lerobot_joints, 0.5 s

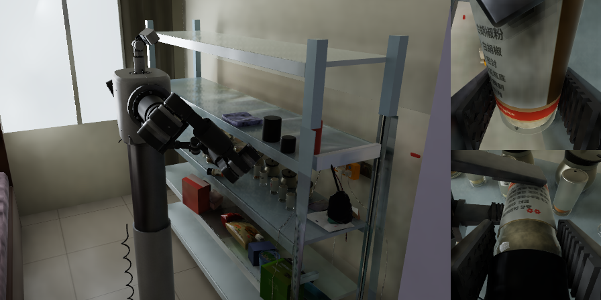R joints -46 102 7 -79 -8 65 65, 479 149 118, 73 42 -54, 50 -87 0, 40. L joints 66 60 125 81 -99 -29 -28, 523 181 104, 61 -75 -26, -22 16 -96, 38. Camera -287 -1655 904, 35 87 -34, 93 -37 0
{"right_j1.pos": -45.9, "right_j2.pos": 101.8, "right_j3.pos": 7.2, "right_j4.pos": -79.0, "right_j5.pos": -7.6, "right_j6.pos": 65.0, "right_j7.pos": 64.7, "right_grip.pos": 50, "left_j1.pos": 66.1, "left_j2.pos": 60.3, "left_j3.pos": 124.8, "left_j4.pos": 81.4, "left_j5.pos": -99.1, "left_j6.pos": -28.8, "left_j7.pos": -28.0, "left_grip.pos": 48}

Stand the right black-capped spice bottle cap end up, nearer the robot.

{"right_j1.pos": -45.2, "right_j2.pos": 100.8, "right_j3.pos": 7.2, "right_j4.pos": -79.8, "right_j5.pos": -8.5, "right_j6.pos": 62.5, "right_j7.pos": 64.9, "right_grip.pos": 47, "left_j1.pos": 64.9, "left_j2.pos": 60.8, "left_j3.pos": 123.9, "left_j4.pos": 78.0, "left_j5.pos": -103.0, "left_j6.pos": -34.7, "left_j7.pos": -44.2, "left_grip.pos": 34}
